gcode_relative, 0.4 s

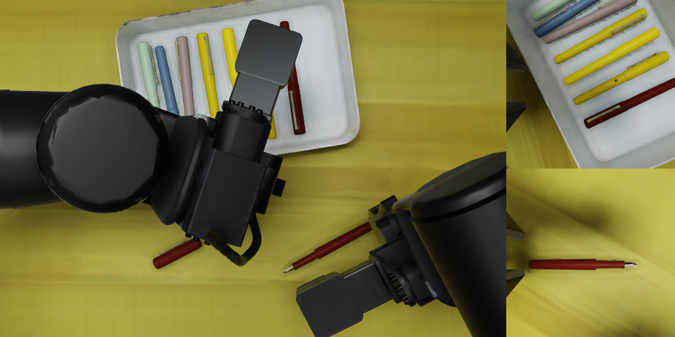R 237 -146 44, 0 1 -100, 88 48 0, 31. L 305 28 83, 1 -1 -100, -31 -95 1, 32. Camera 300 2 698, 2 2 -100, 0 -100 -2

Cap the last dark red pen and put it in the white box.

T1 G91 G1 X-0.1 Y24.6 Z0.4 A-0.1 B0.0 C-0.1 S32.2
T2 G91 G1 X-36.4 Y39.0 Z-12.6 A0.1 B0.0 C-15.1 S32.4
